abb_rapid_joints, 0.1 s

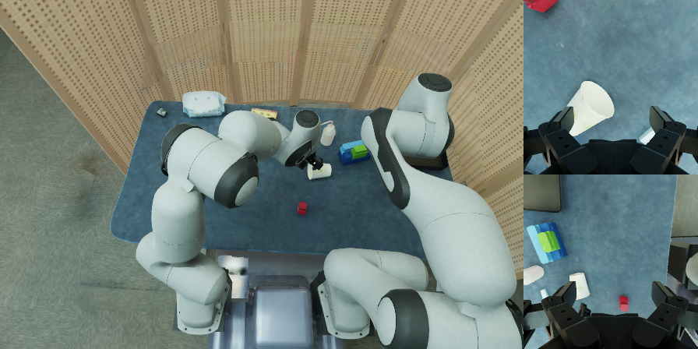R joints -4 -41 -7 -147 -5 108 39, 334 -318 357, 2 -1 -100, -100 1 -2, 85. L joints -29 19 -9 -127 7 156 132, 466 -119 116, 14 -11 -98, 64 77 0, 85. Camera -161 37 1158, 47 1 -88, 3 -100 0
T_ROB_R: MoveAbsJ [-3.5,-40.7,-6.5,-147.4,-4.8,107.8,38.5], vmax, fine, tool0;
T_ROB_R: g_MoveTo 84.9;
T_ROB_L: MoveAbsJ [-28.7,18.7,-9.2,-127.2,6.6,155.8,131.7], vmax, fine, tool0;
T_ROB_L: g_MoveTo 84.8;

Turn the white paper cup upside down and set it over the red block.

T_ROB_L: MoveAbsJ [-19.6,18.0,-17.6,-132.5,1.7,165.9,150.2], vmax, fine, tool0;
T_ROB_L: g_MoveTo 85.0;
